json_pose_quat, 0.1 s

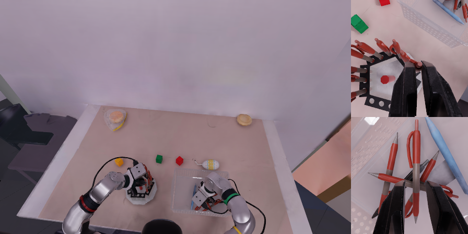R 295 -161 56, -11 10 -99, 70 71 0, 22. L 302 121 195, 37 -55 -75, -82 -57 1, 7. Camera -46 -31 991, 68 3 -73, 6 -100 1
{"right": {"position": [0.295, -0.161, 0.056], "rotation": [0.068, -0.377, -0.923, -0.026], "gripper": 0.022}, "left": {"position": [0.302, 0.121, 0.195], "rotation": [0.170, 0.830, -0.431, 0.310], "gripper": 0.007}}

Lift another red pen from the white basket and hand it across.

{"right": {"position": [0.297, -0.159, 0.042], "rotation": [0.073, -0.389, -0.918, -0.029]}, "left": {"position": [0.301, 0.119, 0.193], "rotation": [0.174, 0.827, -0.433, 0.314], "gripper": 0.000}}
